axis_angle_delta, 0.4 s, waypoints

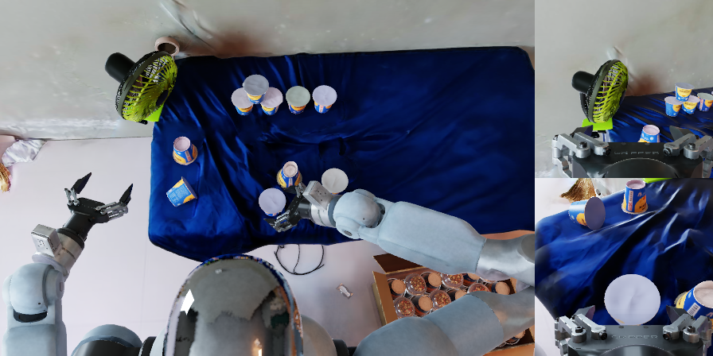R 414 -50 43, 34 58 -74, 87 -50 0, 95. L 415 328 209, 91 -26 -31, -27 -96 2, 104. Camera -3 -31 1159, 41 0 -91, 1 -100 0

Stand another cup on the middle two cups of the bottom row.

right position: 0.6 0.6 -1.0; rotation: -0.84 -0.53 0.11 0.3; gripper: 9.6
left gripper: 10.4
